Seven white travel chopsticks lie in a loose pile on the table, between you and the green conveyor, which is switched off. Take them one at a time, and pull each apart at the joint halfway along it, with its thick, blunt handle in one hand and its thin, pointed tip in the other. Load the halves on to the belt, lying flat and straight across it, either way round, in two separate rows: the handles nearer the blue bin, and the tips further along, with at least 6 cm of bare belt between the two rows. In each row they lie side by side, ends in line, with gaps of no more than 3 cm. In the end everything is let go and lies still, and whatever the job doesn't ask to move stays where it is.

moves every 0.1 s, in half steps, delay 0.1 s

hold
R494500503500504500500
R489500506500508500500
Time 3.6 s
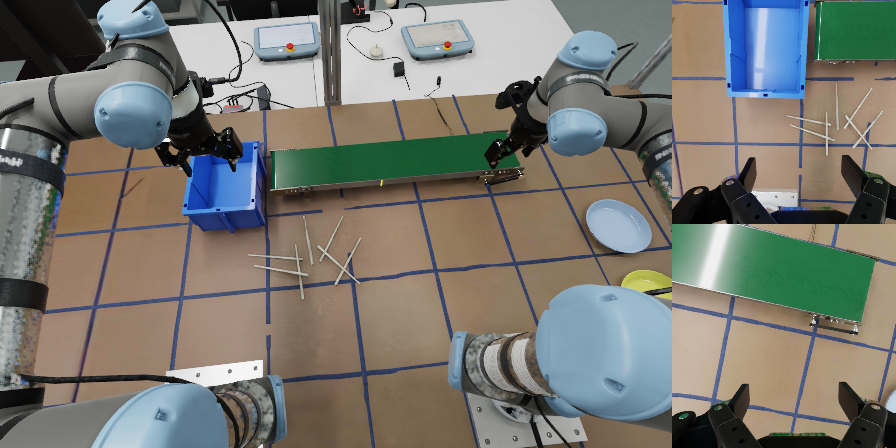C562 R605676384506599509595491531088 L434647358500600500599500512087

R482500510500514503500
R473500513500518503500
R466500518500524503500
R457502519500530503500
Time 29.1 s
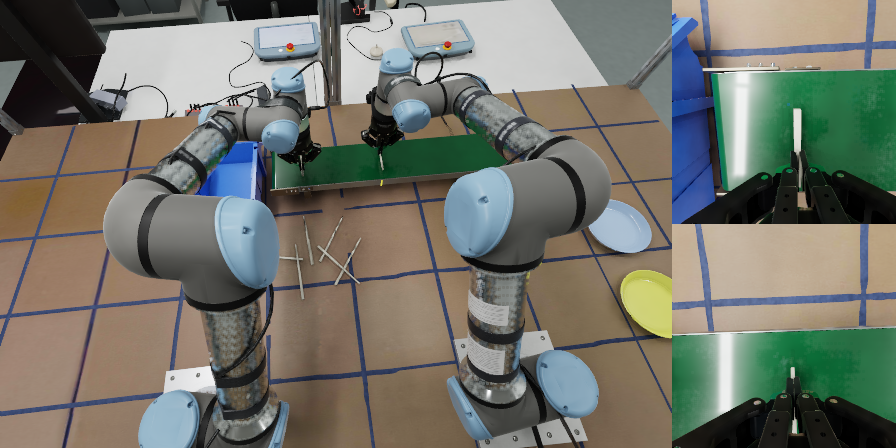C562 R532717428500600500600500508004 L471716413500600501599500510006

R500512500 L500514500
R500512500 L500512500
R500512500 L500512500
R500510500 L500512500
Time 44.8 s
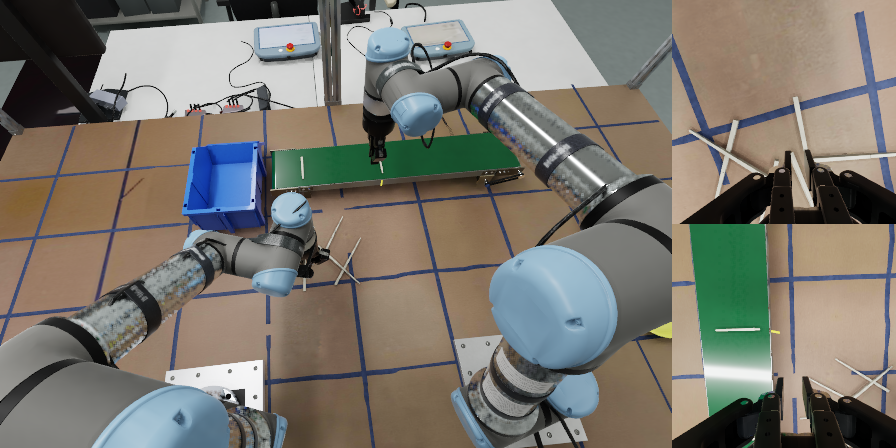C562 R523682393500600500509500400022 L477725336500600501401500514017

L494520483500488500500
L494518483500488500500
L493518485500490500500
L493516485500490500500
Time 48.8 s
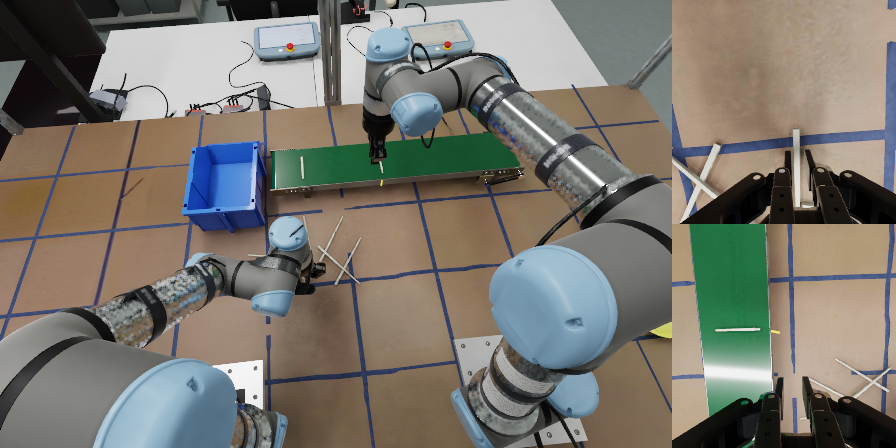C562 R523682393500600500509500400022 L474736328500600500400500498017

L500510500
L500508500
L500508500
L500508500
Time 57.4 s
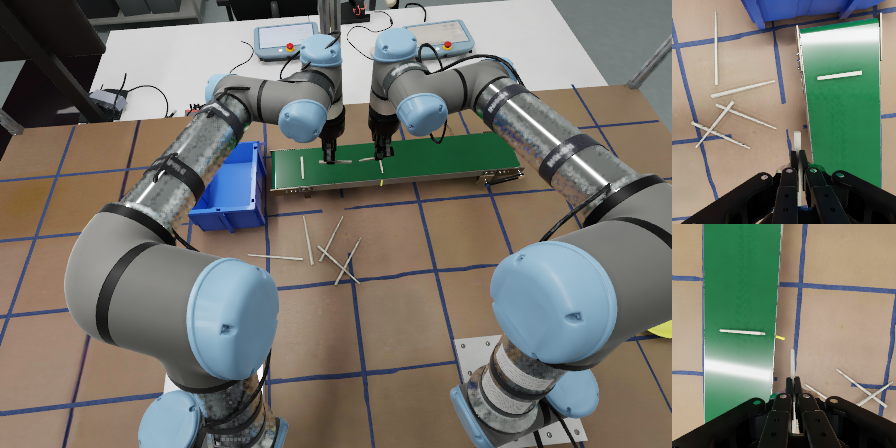C562 R527684396500600500521500402004 L494683392500600500503500600006

R513538532500454500496 L482538533500546500494
R513538532500454500496 L482538533500546500494
R513538532500454500496 L482538533500546500494
R513538532499454499496 L482538533500546500494
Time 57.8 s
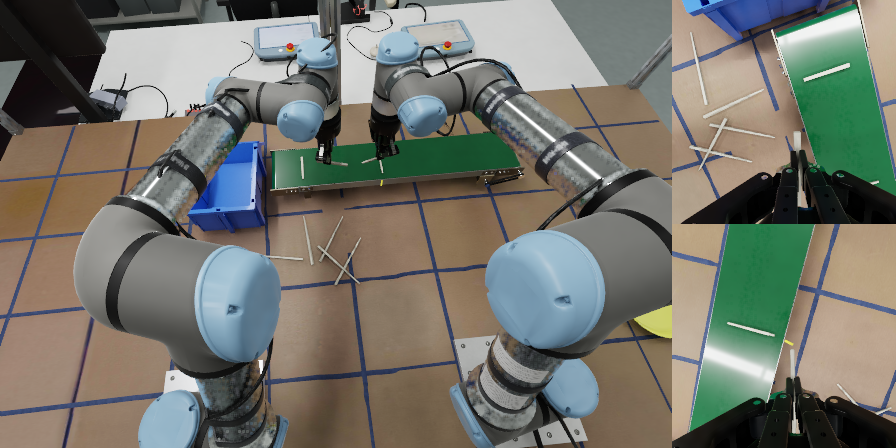C562 R528688400500600500539500408004 L492687396500600500522500597006

R513538532499454499496 L481536532500546500494
R513538532499452499496 L481536532500546500494
R513536532500452500496 L481536532500546500494
R513536532500452500496 L482538533500546500494
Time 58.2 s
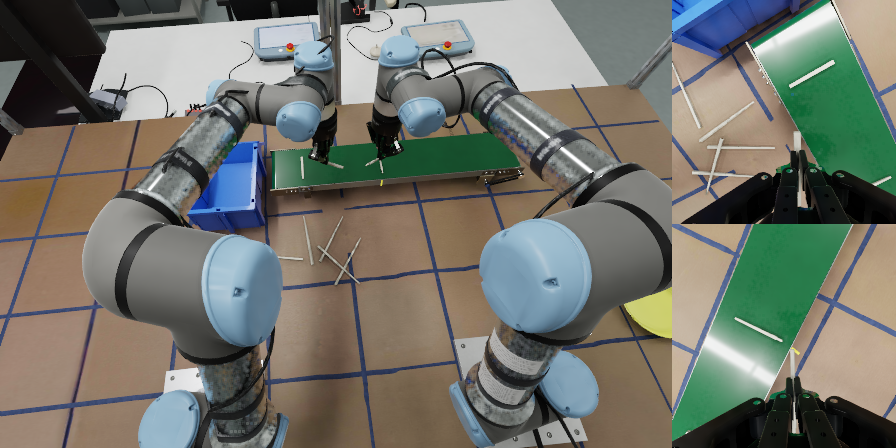C562 R530693404500600500558500419004 L489692400500600500543500590006

R515536534500454500496 L482538533500548500494
R515536534500454500496 L482538533500548500494
R513536535500454500496 L481538532500548500494
R513536535500454500496 L481538532500546500494
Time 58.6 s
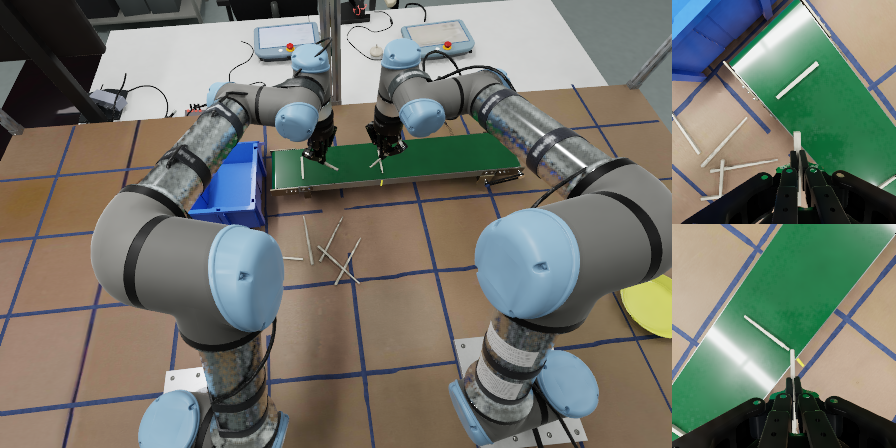C562 R532697407500600500571500430004 L487696403500600500558500582006

R512536534500454500496 L481538532500546500494
R512536534500452500496 L481538532500546500494
R512536534500452500496 L482538533500546500494
R513536532500452500496 L482538533500546500494
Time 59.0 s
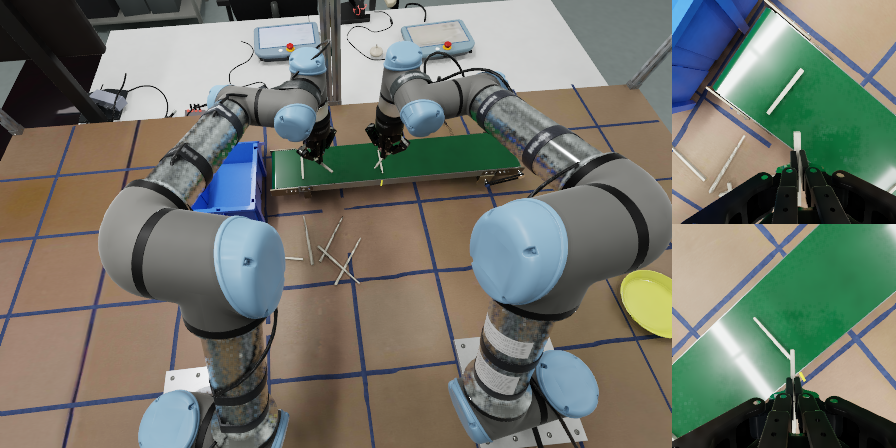C562 R533701411500600500583500445004 L485700406500600500572500569006

R515536534500454500496 L482538533500546500494
R515536534500454500496 L481538532500548500494
R513536535500454500496 L481538532500548500494
R513536535500454500496 L481536532500546500494
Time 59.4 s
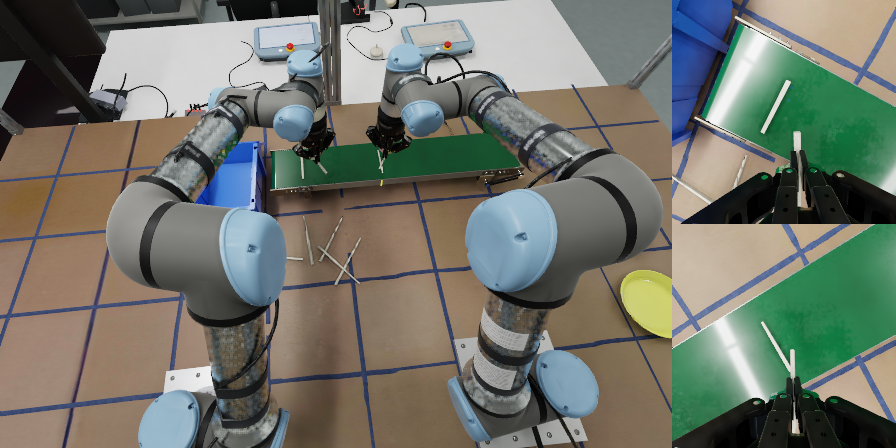C562 R535705415500600500593500464004 L482705410500600500586500552006

R512536534500454500496 L482536530500544500494
R510528527500464500496 L486528526500536500494
R510526524500466500496 L486528523500534500494
R509524522500470500496 L488526521500532500494
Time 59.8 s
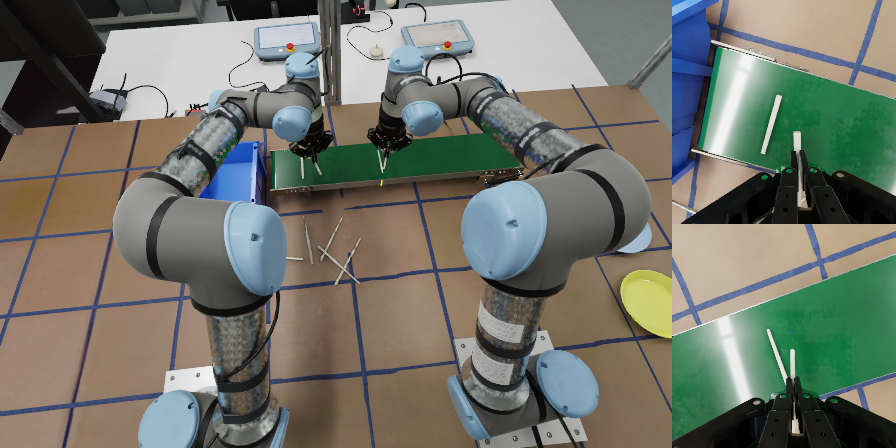C562 R537709418500600500598500481004 L480708414500600500593500536006

R509524522500470500496 L488526521500530500494
R507524521500472500496 L489524520500528500494
R506522520500474500496 L490522519500526500494
R506522517500476500496 L492522517500522500494
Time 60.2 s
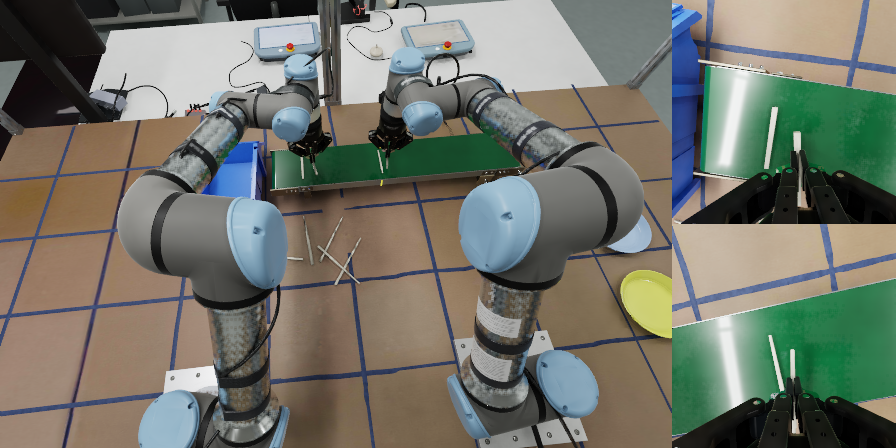C562 R537711420500600500600500492004 L479711416500600500597500525006

R505520515500480500496 L492520514500520500494
R506518514500482500496 L493520513500518500494
R504518513500484500496 L495520511500516500494
R504516513499486501496 L495518511500514500494
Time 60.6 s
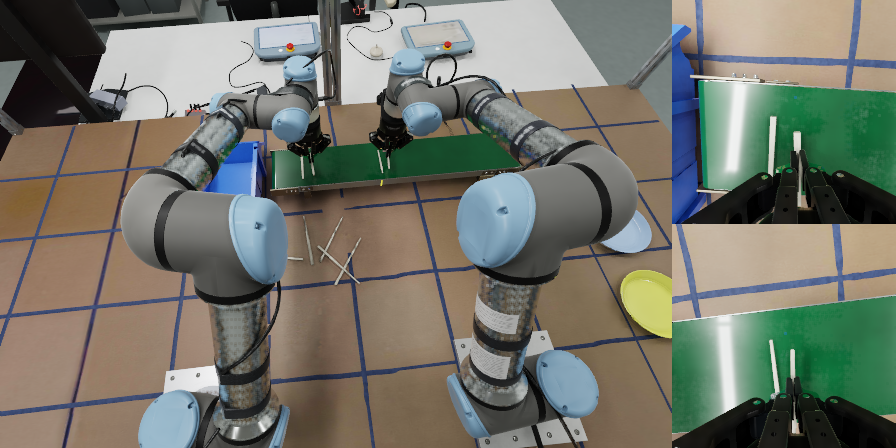C562 R538714422500600500600500502004 L478713417500600500599500516006

R503516511499488501496 L496516510500512500494
R504514510500488500496 L495516509500512500494
R503512508500492500496 L496512507500508500494
R503510506 L497512506500506500494
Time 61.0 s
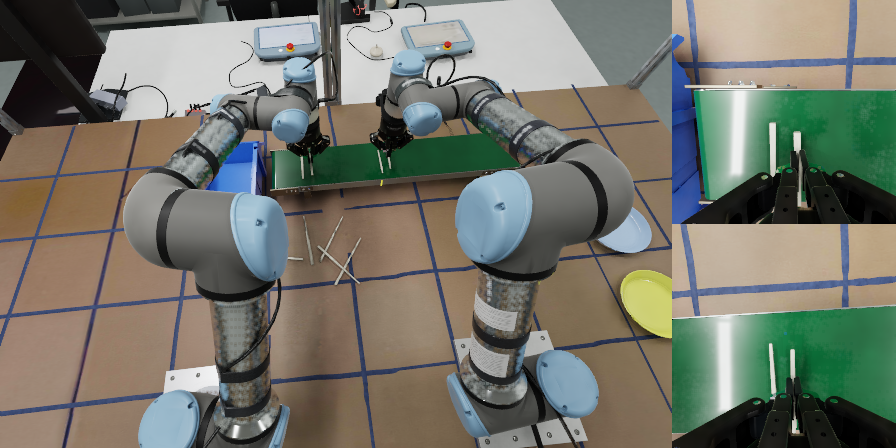C562 R539715423500600500600500507004 L478715418500600500599500511006

R501510504 L499512504
R500510503 L500512503
R500512503 L500512503
R501512501 L499512501
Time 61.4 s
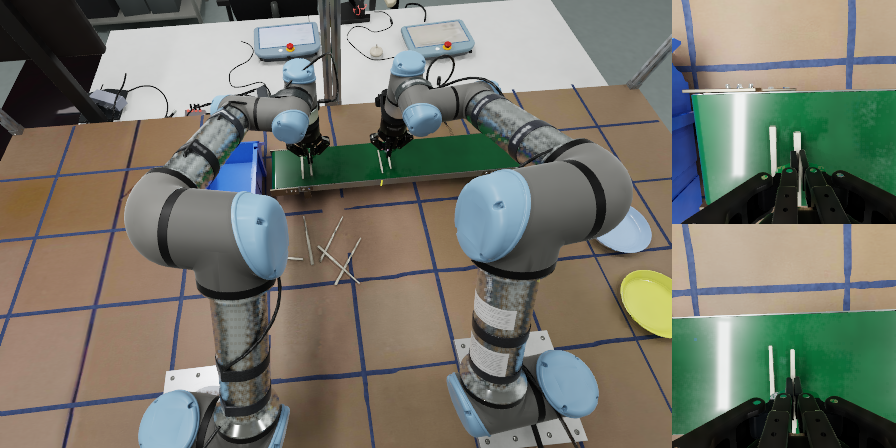C562 R539716424500600500600500508004 L477715419500600501600500510006

R500514500 L500512500
R500514500 L500514500
R500514500 L500514500
R500512500 L500514500
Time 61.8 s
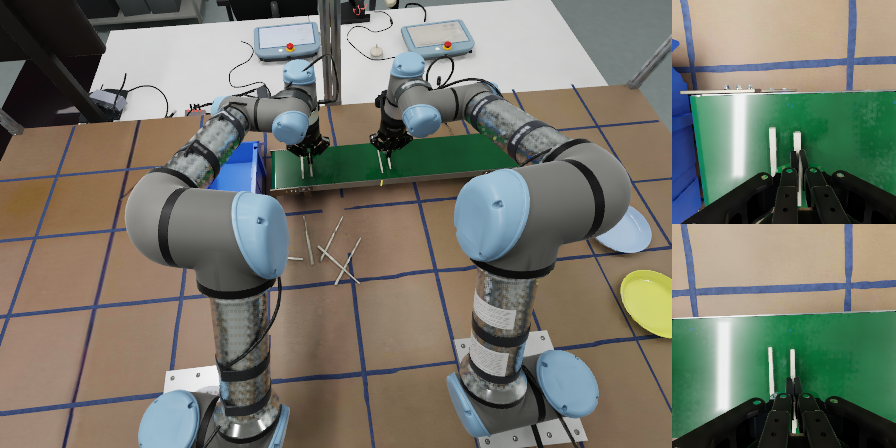C562 R539717424500600500600500508004 L477716419500600501600500509006

R501512499 L500514500
R501512499 L500514500
R501512499500498500496 L500514500
R501512501 L500512500
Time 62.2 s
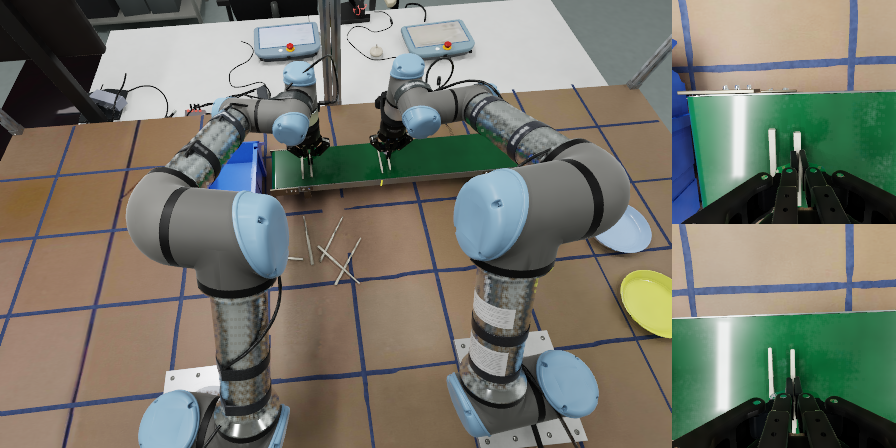C562 R539718424500600500600500508004 L477717419500600501600500509006

R501510501 L499510499
R501508501 L499508499
R500506500 L499506499
R500506500 L500506500
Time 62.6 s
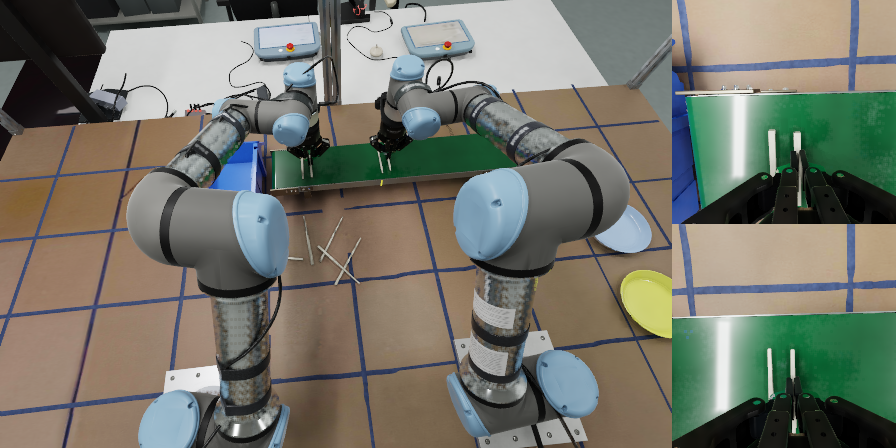C562 R539718424500600501600500509004 L477718419500600501600500509006

R501506499 L500504500
R501504499
hold
hold
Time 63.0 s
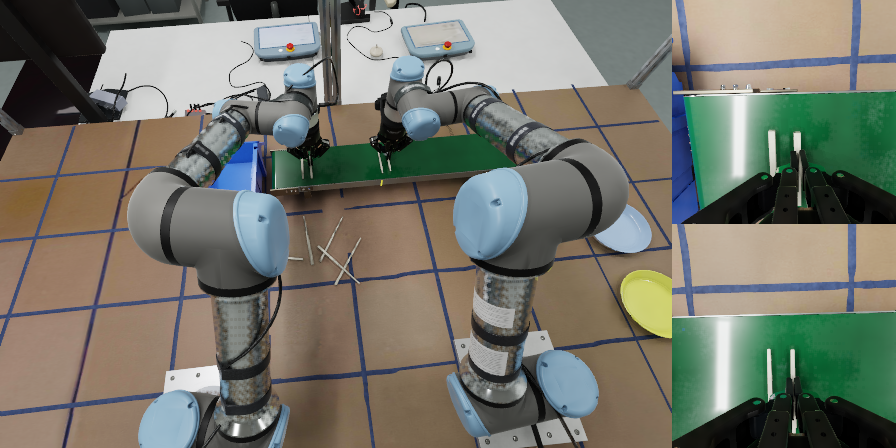C562 R539719424500600500600500509004 L477719419500600500600500509006

hold
hold
R499498501500500500514 L500498500500502500514
R499498501500500500510 L500498500500502500510
R499498501500500500510 L500498500500502500510
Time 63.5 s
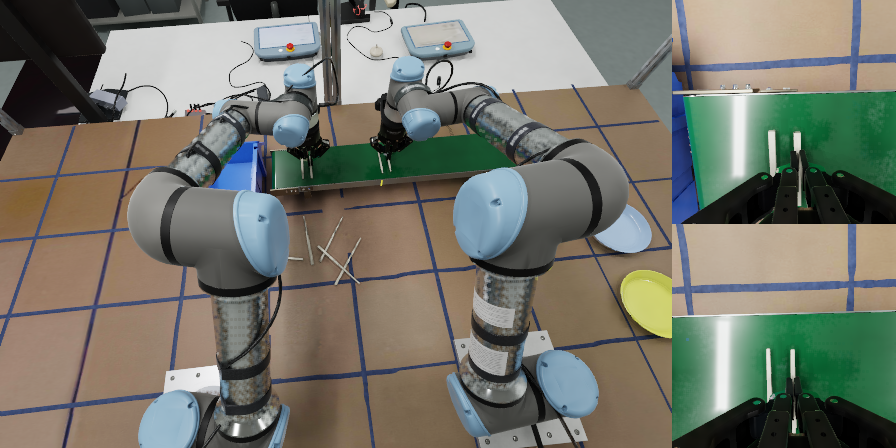C562 R539719424500600500600500509004 L477719419500600500600500509006

R499498501500500500510 L500498500500500500510
R499482499500502500500 L500482497500502500506
R499466496500504500500 L500466497500504500500
R495458485500522500500 L498458484500522500500
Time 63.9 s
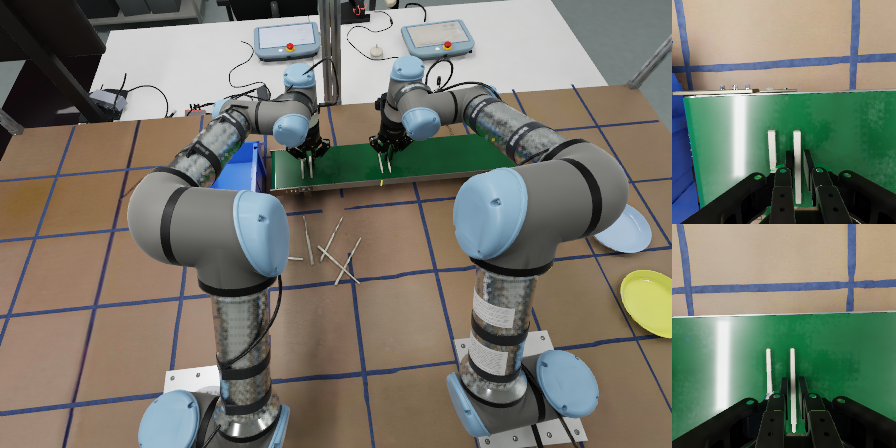C562 R539719424500600500600500509014 L477718419500600500600500508016

R491450475500538500500 L495452473500538500500
R488450466500552500500 L494456463500552500500
R488452458500562500500 L492460453500562500500
R486456454500566500500 L492464448500566500500
